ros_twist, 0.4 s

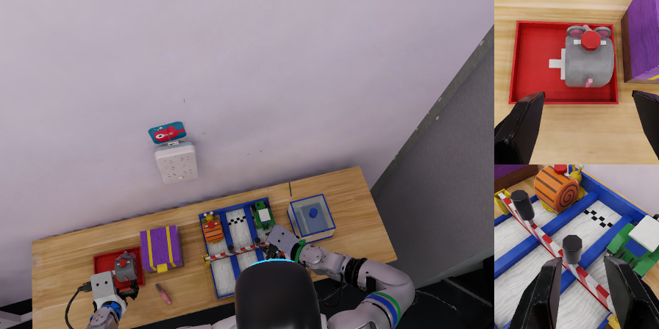R 270 -18 88, 46 69 -56, 85 -53 4, 34. L 178 360 79, 68 6 -73, 18 -98 8, 70. Camera -32 31 1159, 44 -1 -90, -5 -100 -1

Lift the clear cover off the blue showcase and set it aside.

right_twist: {linear: {x: 0.040, y: -0.097, z: 0.064}, angular: {x: -0.05, y: -0.16, z: 0.14}}
right_gripper: {position: 0.042}
left_twist: {linear: {x: 0.056, y: -0.121, z: 0.052}, angular: {x: -0.03, y: 0.25, z: 0.06}}
left_gripper: {position: 0.071}
